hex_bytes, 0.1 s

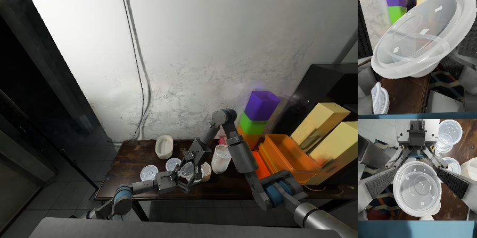R 14 600 318, -37 92 -14, -36 -1 93, 92. L 76 634 340, 90 27 34, 36 0 -93, 85. Base. Camera 813, -2 60 80, 100 2 0

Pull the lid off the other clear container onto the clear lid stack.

7F67F58057FD7D881000080F7FC802802807806337800800800
